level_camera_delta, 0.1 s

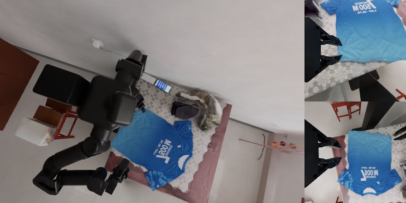R -201 1104 -290, 6 99 8, 87 -2 -49, 38. L -89 1313 163, 11 97 -22, -73 23 65, 38. Camera 1406, 1 98 18, 100 -1 0

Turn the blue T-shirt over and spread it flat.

R500500500500500500501 L513485491499500499501
